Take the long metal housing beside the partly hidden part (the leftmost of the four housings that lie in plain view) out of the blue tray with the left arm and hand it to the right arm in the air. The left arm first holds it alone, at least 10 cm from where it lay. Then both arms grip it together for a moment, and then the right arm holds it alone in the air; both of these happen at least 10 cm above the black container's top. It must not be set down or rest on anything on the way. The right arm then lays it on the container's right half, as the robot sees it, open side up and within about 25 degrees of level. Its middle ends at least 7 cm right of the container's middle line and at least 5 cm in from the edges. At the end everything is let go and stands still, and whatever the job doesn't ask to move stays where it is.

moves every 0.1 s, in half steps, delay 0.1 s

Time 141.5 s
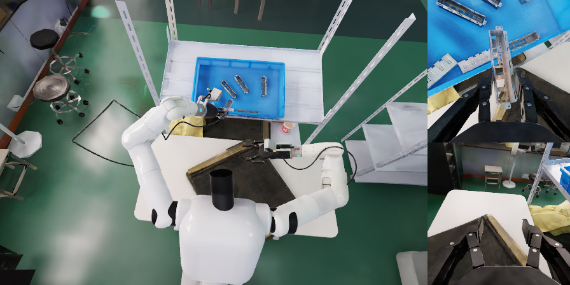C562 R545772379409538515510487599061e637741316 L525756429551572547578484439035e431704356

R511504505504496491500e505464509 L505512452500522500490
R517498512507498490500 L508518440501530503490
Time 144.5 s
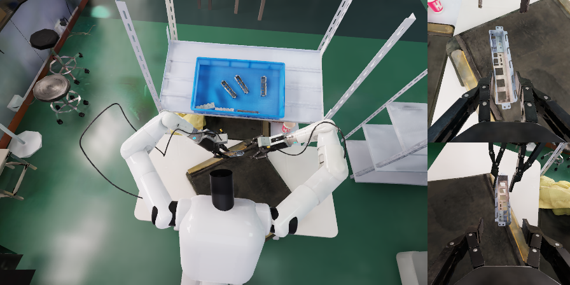C562 R553788387426567505487478597061e629718333 L531796386566575498499498400035e424726355

hold
R480516502499498502500
R463530504498496504500
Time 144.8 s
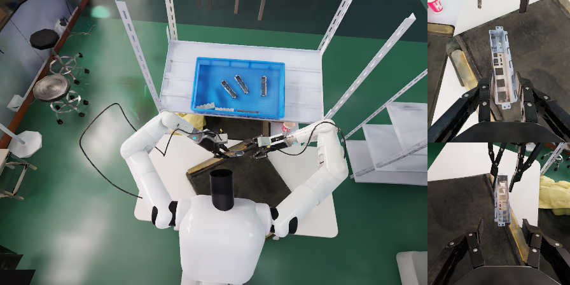C562 R553788388425566505487478597061e629719334 L531796386566575498499498400035e424726355

R460536498497496503500
R475522498
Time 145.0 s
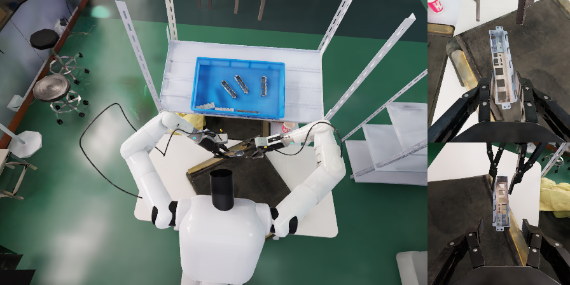C562 R549791388425566504486478597061e628720335 L531796386566575498499499400035e424725355

R479516498
R479516498
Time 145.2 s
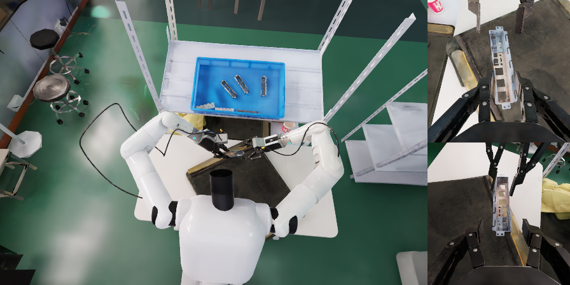C562 R547793389425565504486479597061e627722336 L531796386566575498499499400035e424725355

R478518495
R484516497e497496503
